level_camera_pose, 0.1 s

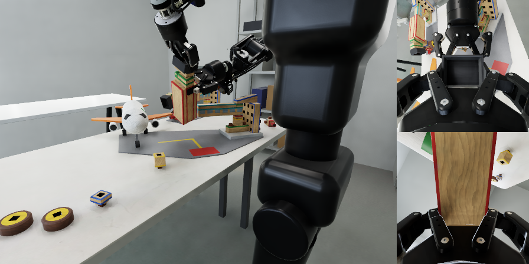R -52 72 740, -78 32 -54, 62 43 -65, 64. L -36 -1 707, 23 70 68, 61 44 -66, 64. Camera 296, 0 29 96, 100 0 0
R487518435422532446562543435064 L491500427523570568561544434064

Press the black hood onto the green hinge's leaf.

R486518434422527443562544435025 L490501426525567570562544435024
